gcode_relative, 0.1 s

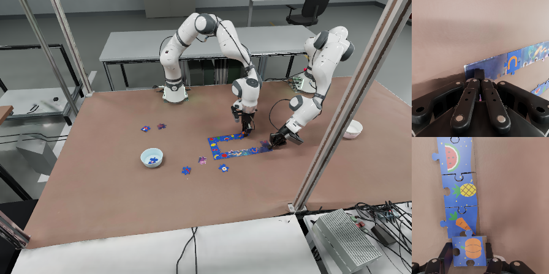R 448 -107 22, 0 0 -100, -100 -3 0, 44. L 587 7 16, 1 -57 -82, 1 -82 57, 0. Camera 1492 -486 987, -73 9 -68, 12 99 0

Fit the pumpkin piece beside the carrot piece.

T1 G91 G1 X-0.2 Y0.8 Z-0.8 A0.1 B0.0 C0.2 S33.4
T2 G91 G1 X0.0 Y0.0 Z0.0 A0.0 B0.0 C0.0 S0.0
